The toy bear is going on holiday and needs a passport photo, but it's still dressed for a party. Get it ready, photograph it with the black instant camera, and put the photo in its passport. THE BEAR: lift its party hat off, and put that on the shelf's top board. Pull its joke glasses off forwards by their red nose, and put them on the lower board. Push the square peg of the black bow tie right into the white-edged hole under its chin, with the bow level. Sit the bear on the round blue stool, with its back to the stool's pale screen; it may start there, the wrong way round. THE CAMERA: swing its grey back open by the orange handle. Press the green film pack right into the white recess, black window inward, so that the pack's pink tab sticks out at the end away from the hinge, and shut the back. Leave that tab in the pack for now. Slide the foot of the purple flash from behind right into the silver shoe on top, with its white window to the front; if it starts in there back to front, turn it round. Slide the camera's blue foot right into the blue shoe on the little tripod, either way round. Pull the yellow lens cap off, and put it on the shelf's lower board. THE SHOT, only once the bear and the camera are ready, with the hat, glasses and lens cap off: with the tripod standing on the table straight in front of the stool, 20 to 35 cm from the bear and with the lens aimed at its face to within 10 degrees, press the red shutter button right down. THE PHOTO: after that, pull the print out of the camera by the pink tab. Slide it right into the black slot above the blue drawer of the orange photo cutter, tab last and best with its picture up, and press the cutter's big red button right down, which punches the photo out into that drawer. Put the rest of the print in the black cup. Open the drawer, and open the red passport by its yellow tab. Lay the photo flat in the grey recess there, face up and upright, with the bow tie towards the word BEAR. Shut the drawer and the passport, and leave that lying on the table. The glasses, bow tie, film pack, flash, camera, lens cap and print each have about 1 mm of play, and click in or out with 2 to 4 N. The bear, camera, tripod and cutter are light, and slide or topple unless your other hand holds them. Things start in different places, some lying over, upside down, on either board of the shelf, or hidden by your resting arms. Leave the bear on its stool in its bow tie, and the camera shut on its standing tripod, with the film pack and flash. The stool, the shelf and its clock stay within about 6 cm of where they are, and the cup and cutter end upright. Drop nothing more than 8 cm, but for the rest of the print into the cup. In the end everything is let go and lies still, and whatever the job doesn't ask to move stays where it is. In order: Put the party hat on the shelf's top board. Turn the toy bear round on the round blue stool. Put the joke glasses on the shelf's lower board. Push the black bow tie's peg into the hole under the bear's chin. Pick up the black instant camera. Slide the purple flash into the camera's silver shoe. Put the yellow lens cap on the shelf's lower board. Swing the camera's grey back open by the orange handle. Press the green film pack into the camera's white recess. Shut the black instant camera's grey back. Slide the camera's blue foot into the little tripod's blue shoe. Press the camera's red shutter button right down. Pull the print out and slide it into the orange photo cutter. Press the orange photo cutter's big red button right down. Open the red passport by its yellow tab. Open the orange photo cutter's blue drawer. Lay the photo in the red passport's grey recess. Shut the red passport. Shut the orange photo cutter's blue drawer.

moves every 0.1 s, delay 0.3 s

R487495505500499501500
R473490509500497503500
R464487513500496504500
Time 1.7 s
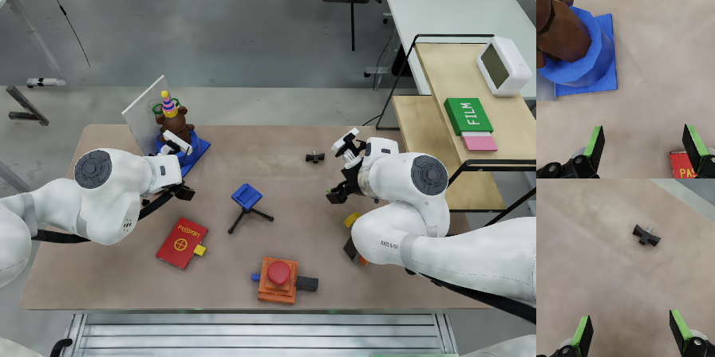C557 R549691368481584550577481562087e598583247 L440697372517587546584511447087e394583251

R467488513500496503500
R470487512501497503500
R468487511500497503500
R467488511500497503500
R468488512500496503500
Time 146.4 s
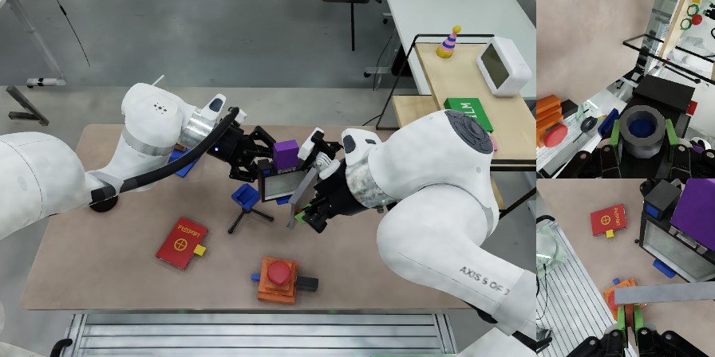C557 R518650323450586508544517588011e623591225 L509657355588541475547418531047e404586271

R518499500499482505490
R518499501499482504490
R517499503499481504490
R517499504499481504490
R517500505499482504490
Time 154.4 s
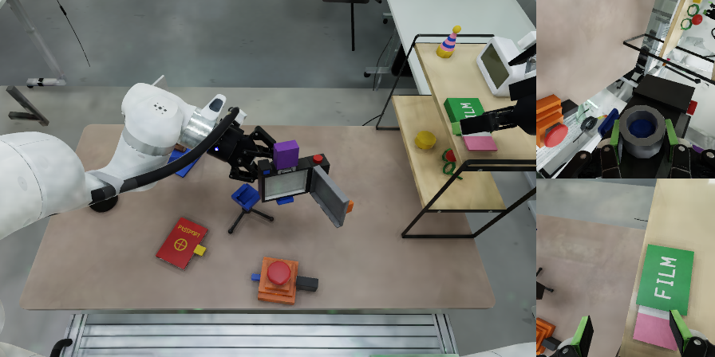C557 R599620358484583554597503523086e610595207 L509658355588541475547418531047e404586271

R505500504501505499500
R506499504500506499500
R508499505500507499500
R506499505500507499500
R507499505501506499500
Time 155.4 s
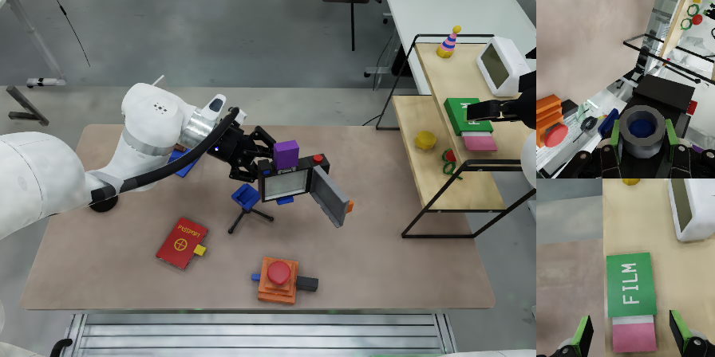C557 R606620362500582557600500500086e601594208 L509658355588541475547418531047e404586271

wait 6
R501507505
R501513509
R501513509
R500509506
R500506504
R500508505
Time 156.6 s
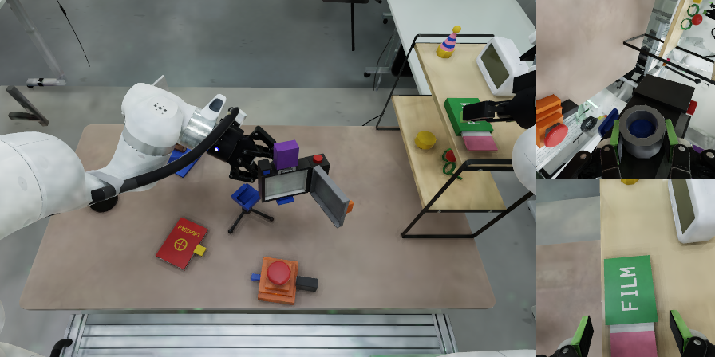C557 R606624365500582558600500500086e601593210 L509658355588541475547418531047e404586271

R500506504
R500504503
R500504503
R499507504
R499507505
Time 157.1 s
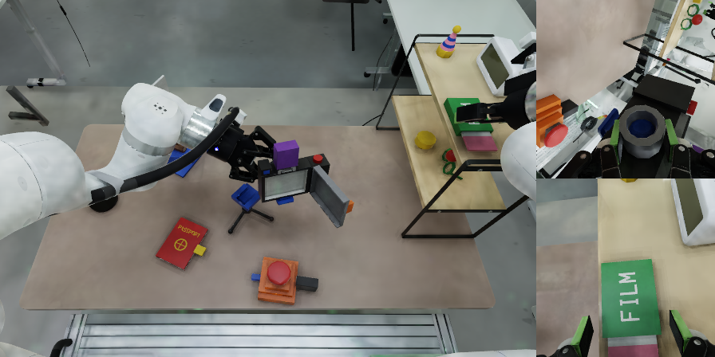C557 R606626367500582558600500500086e601592212 L509658355588541475547418531047e404586271

R500505503
R500502501
hold
hold
hold
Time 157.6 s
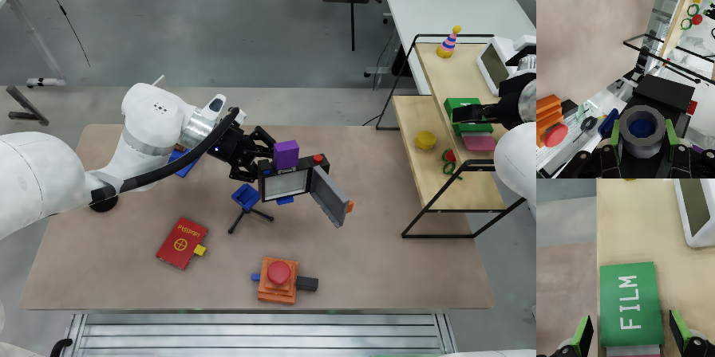C557 R606629369500582558600500500086e601591213 L509658355588541475547418531047e404586270

R500500500499501500460 L492497503496493502490
R500500500499501500460 L483495507493486504490
R500500500500500499460 L477493507493482505490
R501500500500500499460 L478494505492483504490
R501500500500500500460 L480497507492484504490
R501500499500500500460 L480498508493484504490
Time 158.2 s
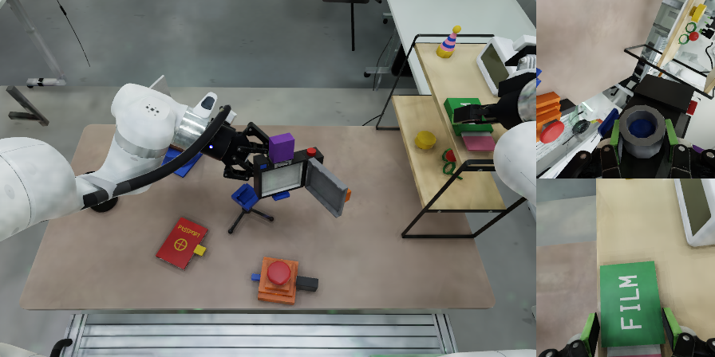C557 R606629369500582557600500500069e601591214 L503656358589544486545423545047e402585265

R500485499500500500460 L480498507493484505490
R500470499 L480498505493484505490
R500473499 L487500503496491503490
R486487500497502504490 L487501504496490503490
R472498503496503508490 L483502507493486504490
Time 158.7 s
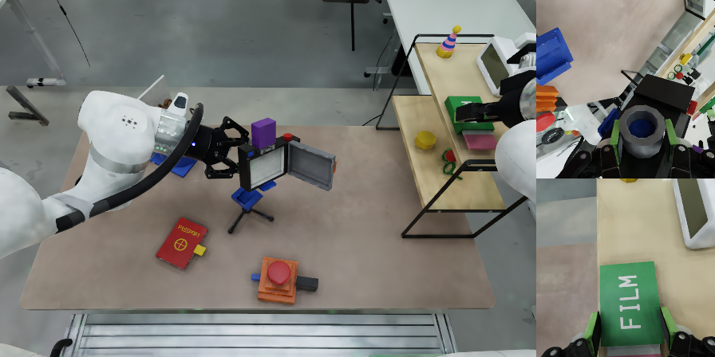C557 R606623368500581558600500500069e601591214 L493654362586551506534435568047e399584253

R462498502496503510490 L481500506494486505490
R464502500496504510490 L485499502495489504490
R465509500495504510490 L487502505495490503490
R475506502497502507490 L491502504497493502490
R476504502497502507490 L491500502497494502490
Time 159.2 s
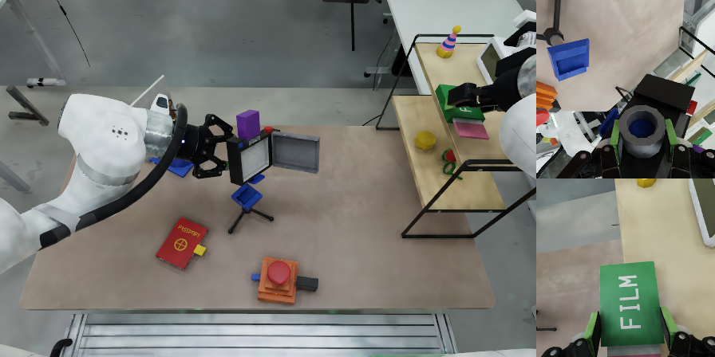C557 R594621368493584553599512494069e601590217 L485654365580557518523444579047e398584246

R471505500497504509490 L489500504496491503490
R461508500496503510490 L485501505496489504490
R475505502497502507490 L491501502497493502490
R477504502497503507490 L491501502497494502490
R471505501497504509490 L489501504496492503490
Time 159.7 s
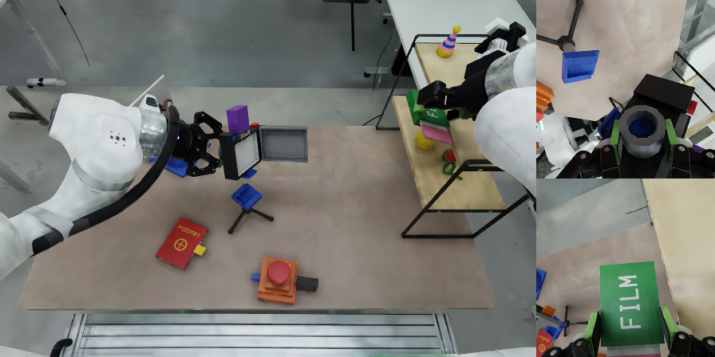C557 R578625369483586548596526487069e601589219 L479654368574563526512450586047e398584242

R460508500496503510490 L485500505495489504490
R475505502498502507490 L491500502497493502490
R477505502497502507490 L491501502497493502490
R471505501496504509490 L489501504496491503490
R461508501496504511490 L486500505496490504490
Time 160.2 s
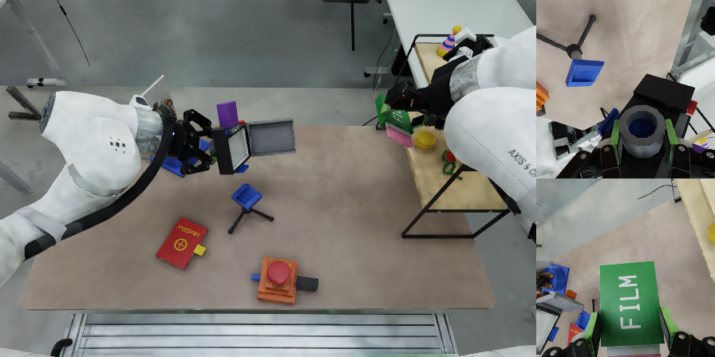C557 R564628369473586544590538480069e601587223 L474654370567568531502457590047e399585239

R475504503498502507490 L491499502497494502490
R477505501498502507490 L490501503497493502490
R470505500496504509490 L488501504496491503490
R460508501496504511490 L485500505495489504490
R475506502498502507490 L491499502497493502490
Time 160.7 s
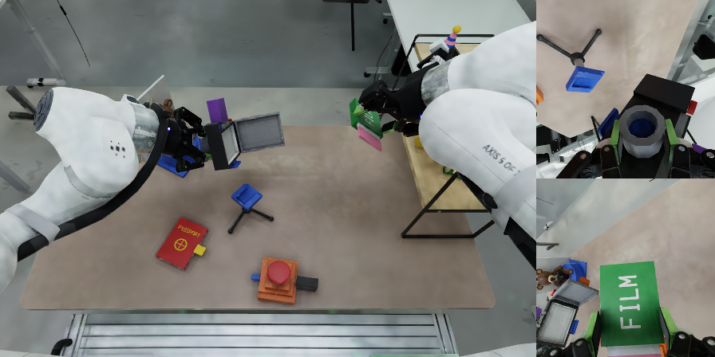C557 R551631369464584541582549472069e601586226 L468655372559572535490463592047e400585237

R478504502498502507490 L497499501
R471504500496503509490
R460508501496504510490
R474506503498503507490
R477504502498503507490
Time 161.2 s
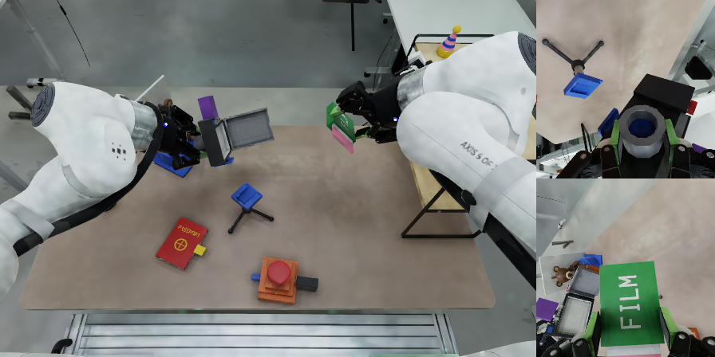C557 R536634369453580538572560464069e600585230 L464655373553576538482466592047e402585235

R471504500496503509490
R461508500496504511490
R474506502498503507490
R477504502498503507490
R471504500496503509490
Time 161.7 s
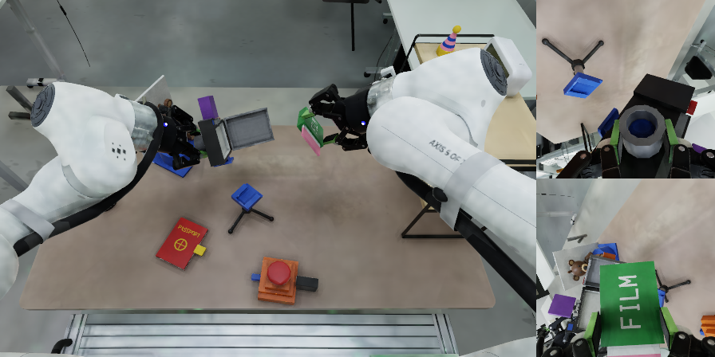C557 R520639370444574536559567455069e599584236 L465655373553576538482466592047e402585235

R461508501496503511490
R474506503498503507490
R476503502498503507490
R470503500497503509490
R463507501496503510490
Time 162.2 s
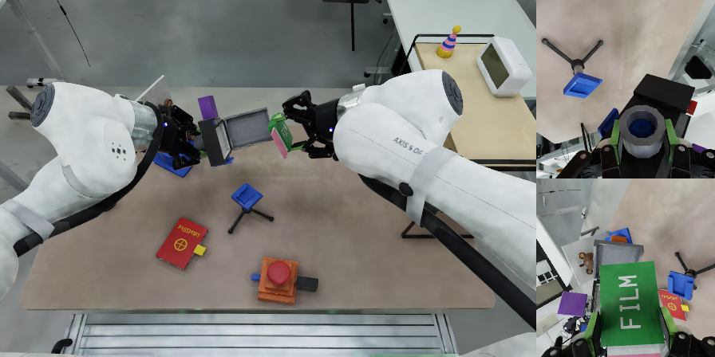C557 R506642371436568536547572449069e597583243 L465655373553576538482466592047e402585235

R475506504498503507490
R481502502498502506490
R482501500498502506490
R480504500499502505490
R485503503499502504490
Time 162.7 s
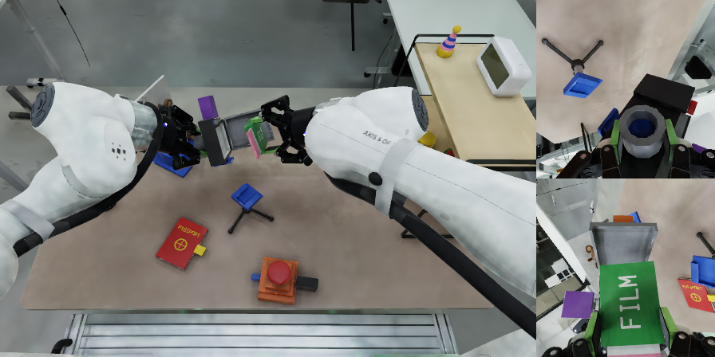C557 R494644371429561536534574442069e594583250 L465655373553576538482466592047e402585235

R488501501499501504490
R491500501499501503490
R491501501
R491501501500501502490
R491500501500501503490
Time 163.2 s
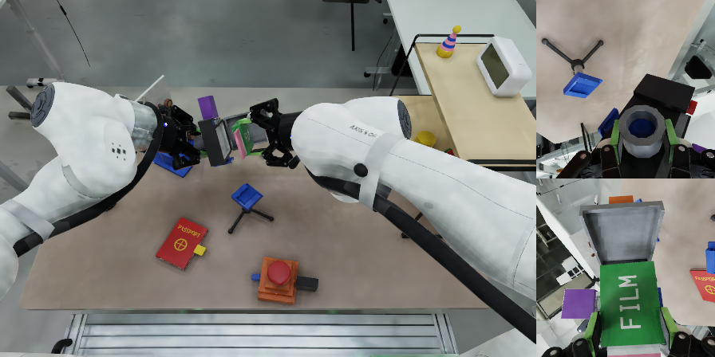C557 R487646371426557536528574439069e592583254 L465655373553576538482466592047e402585235

R492501501500501503490
R494500501
R497500501
hold
hold
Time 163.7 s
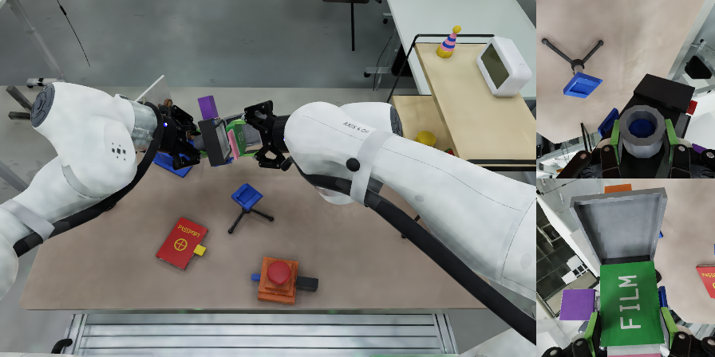C557 R483647371424555536524575438069e590583256 L465655373553576538482466592047e402585235

hold
R494501500
R489501499500500502490
R490501499
R494501500
R495500500
R492501499
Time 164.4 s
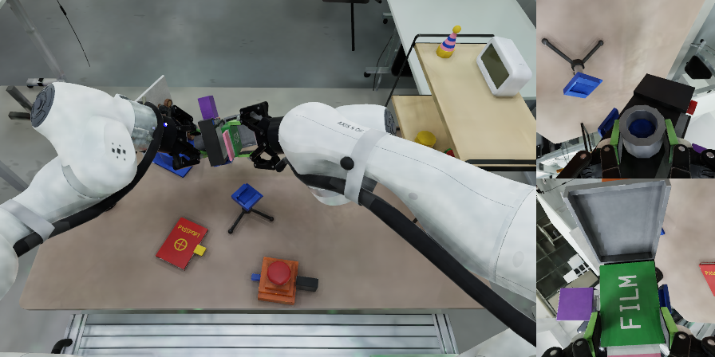C557 R480648371424553536523575438069e589584257 L465655373553576538482466592047e402585235

R492502500
R493501500
R493500499
R492500498
R494500499 L502500499
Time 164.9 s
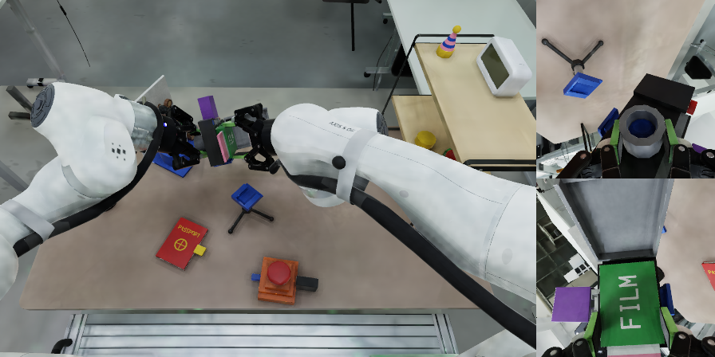C557 R478648371424553537523575439069e588584259 L464655373553576538482466592047e402585235

R498500501
hold
hold
R499499500500500500514
R499499500500500500514
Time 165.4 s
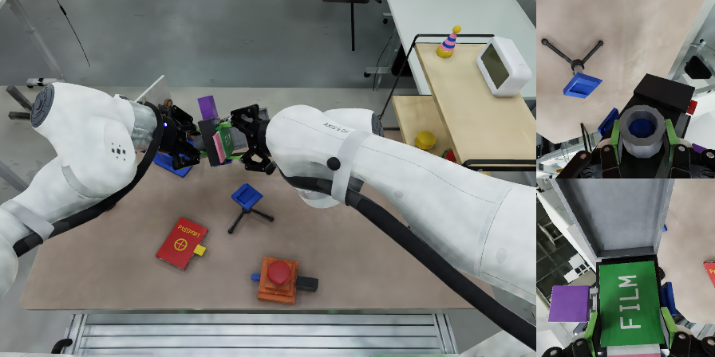C557 R476648371424553537523575439069e587584259 L464655373553576538482466592047e402585235

R499499500500500500514
R499500500500500500508
L497500502
hold
hold
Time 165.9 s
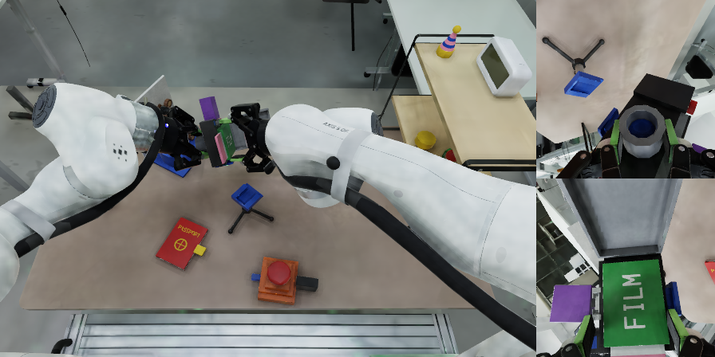C557 R476648371424553537523575439083e587584259 L465655373553576538482466592047e402585235

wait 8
R512492495
R524484490
R520487490
R516497498497496502500
R514506509494494502500
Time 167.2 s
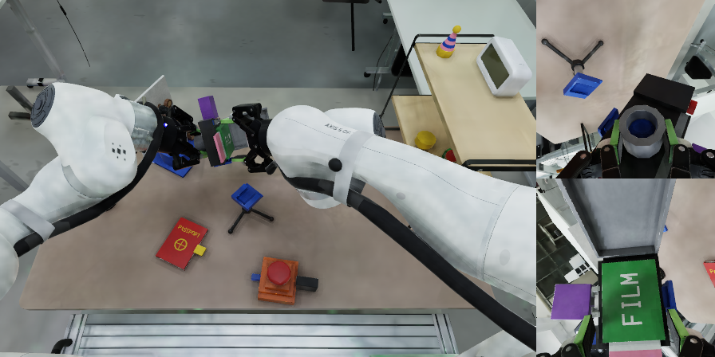C557 R480645369424553537523576439083e588584258 L465655373553576538482466592047e402585236

R518506518493491504500 L486500497500503496490
R513506519493490504500 L472501494501505492490
R507513519493490504500 L462501490502507490490
R510515524493488505500 L471503491502508488490
R514513527492487507500 L480505495502509486490
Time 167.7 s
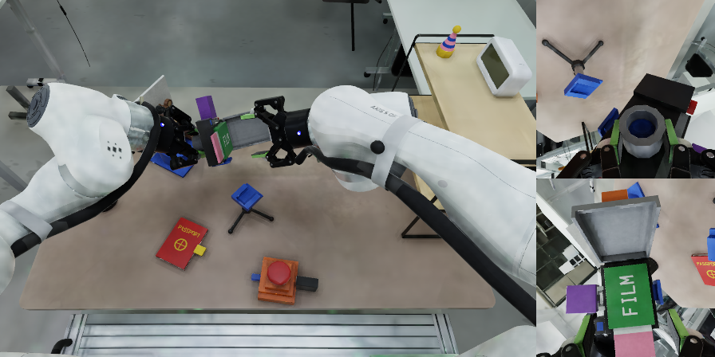C557 R489646372418552524526571435083e592584258 L459655373558573536483467593047e400585236

R511510522494490505500 L486507500502506490490
R508511521496491505500 L495509503502506490490
R507511520495489506500 L505508504502508488490
R512510522495490506500 L501510506502507489490
R515514526496490507500 L506512511502506490490
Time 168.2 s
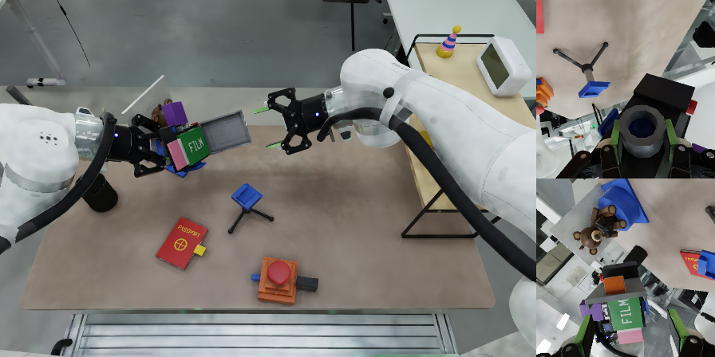C557 R494654382411546502533566432083e588588275 L448658371574560530489467594047e394585239

R508510521497490507500 L518508510502507488490
R509509521496490507500 L518512511502507488490
R507506516498495504500 L514510512502504493490
R499498504 L515501507501502497490
R495494498 L517498503500501498490
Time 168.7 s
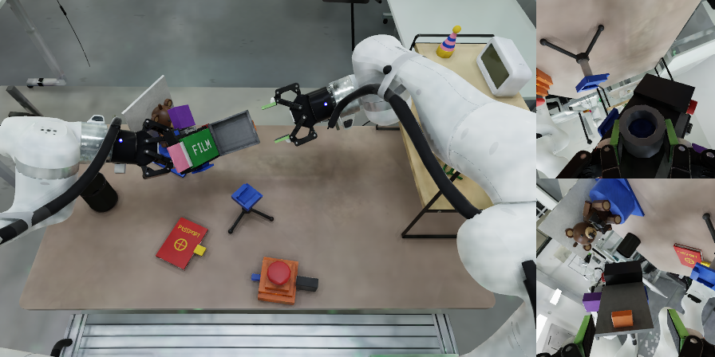C557 R501661393408535482537564433083e586595291 L453666376588543521494466594047e393584252

L512502504
R503502501 L509502505
L508500504501500498490
R498497500 L508500503
L507502503
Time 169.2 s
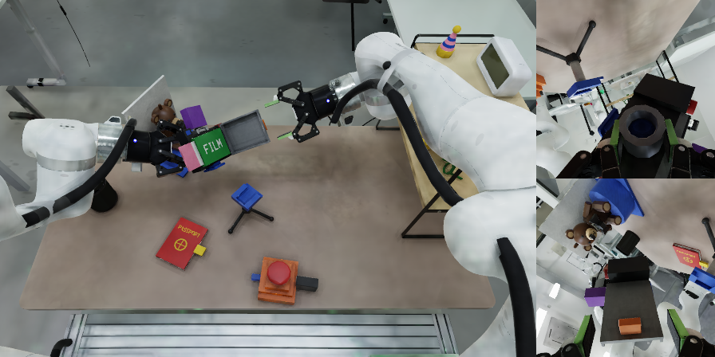C557 R502661394408534481538564433083e585598296 L459668378590540519495466594047e395584261

L508500503
L507499503500501499490
L504499501
hold
L500497499
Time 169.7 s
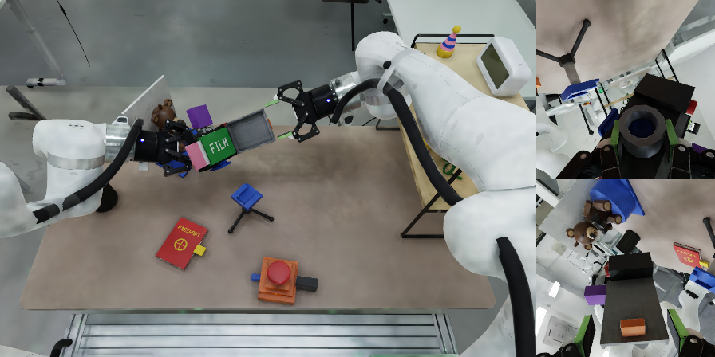C557 R501660394408534481538565433083e585598296 L463669380590539519495465594047e395584263

L500497499
L500498499
hold
hold
hold
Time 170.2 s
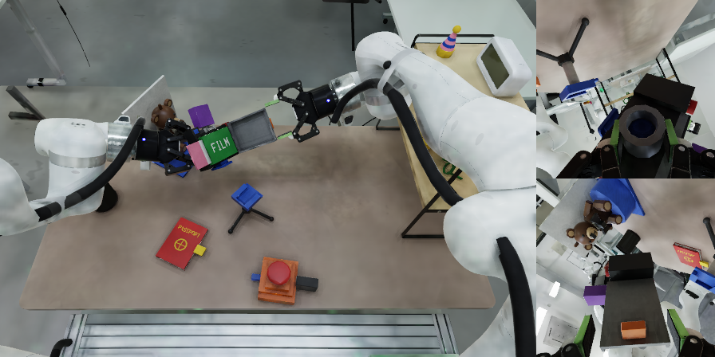C557 R501660394408534481537565433083e585598296 L463669380590538519495466594047e396584264

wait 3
R500500500500500500477
R500500500500500500477
R500500500500500500480
R500500500500500500490
hold
hold
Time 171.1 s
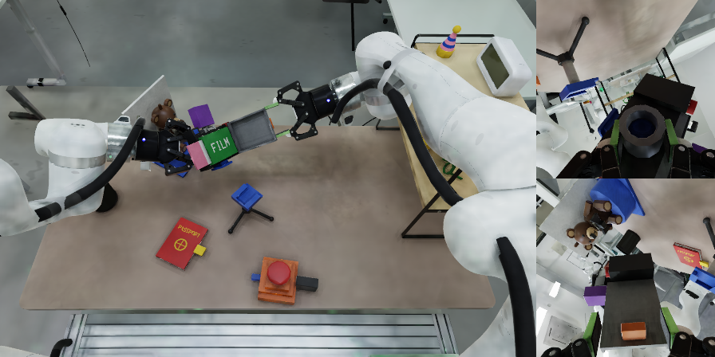C557 R501660394408534481537565433061e585598296 L463668380590538519495466594047e396584264

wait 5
R495493489
R491486478500501499500
R487480471502505496500
R488480473504508493500
R485485473505507492500
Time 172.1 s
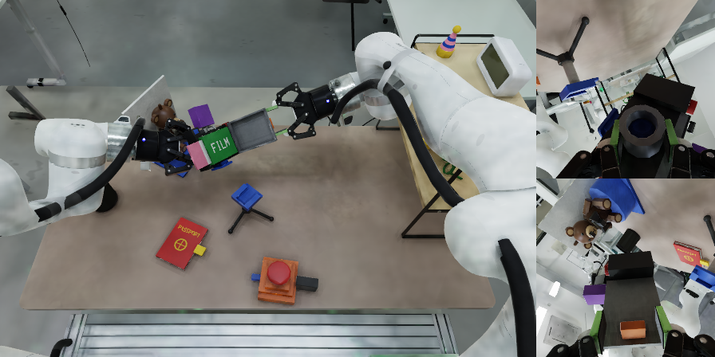C557 R499658391408534481538564433060e586596291 L463668380590538519495466594047e396584264

R482488474505507492500
R478493477504507492500
R475495477504507491500
R472499480504507491500
R471502483505508492500
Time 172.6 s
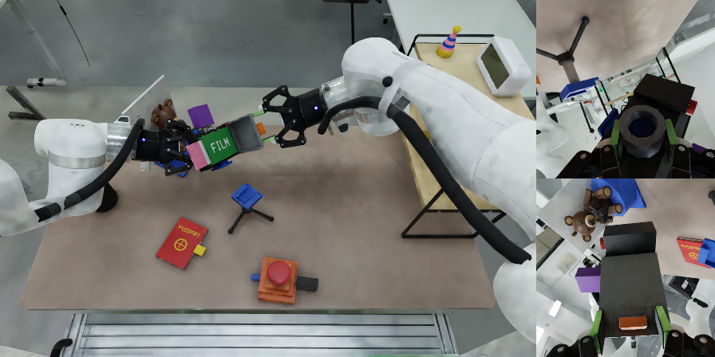C557 R490650378412547497536565433060e587587274 L463668380591538519495466594047e396584264

R473506487504507493500
R477508491504506493500
R482507495503504494500
R490504498501502497500
R492504499501502498500
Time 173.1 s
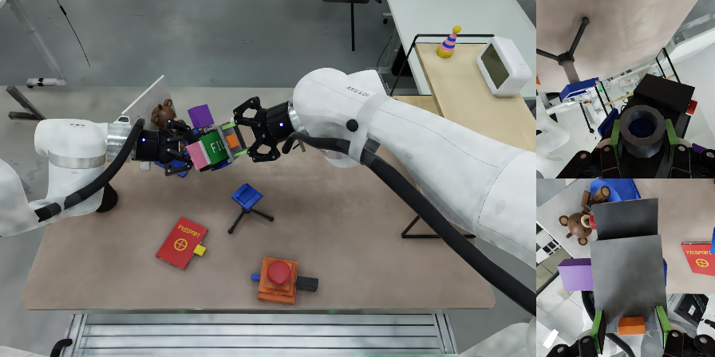C557 R476651371419558511537565433060e587585266 L463668380590538519495466594047e396584264

R492504501502502497500
R489506500502502497500
R489505499501502497500
R493504501
R496501500
